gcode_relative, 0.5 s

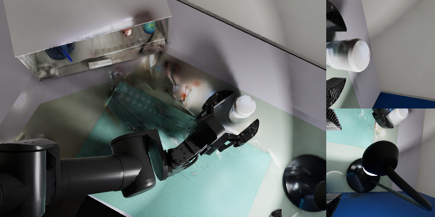R 260 -243 193, 54 4 -84, 11 -99 3, 105. L 459 -50 60, 87 -38 -31, -40 -92 -1, 84. Camera 164 22 941, 22 12 -97, 47 -88 0

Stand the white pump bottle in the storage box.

T2 G91 G1 X0.4 Y0.0 Z0.3 A0.1 B-0.2 C0.1 S17.2
